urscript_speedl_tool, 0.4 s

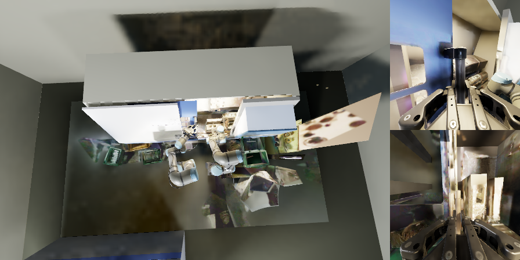R 301 2009 294, 0 100 2, -4 -2 100, 14. L 18 1673 325, 61 27 75, 79 -22 -57, 28. Camera 2226, 0 99 16, 100 0 0

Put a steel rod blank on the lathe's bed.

speedl(in_tool([0.054, 0.199, 0.076, 0.05, 0.00, 0.00]), a=5) # right
rq_move(255) # right
speedl(in_tool([0.000, 0.000, 0.000, 0.00, 0.00, 0.00]), a=5) # left
rq_move(176) # left
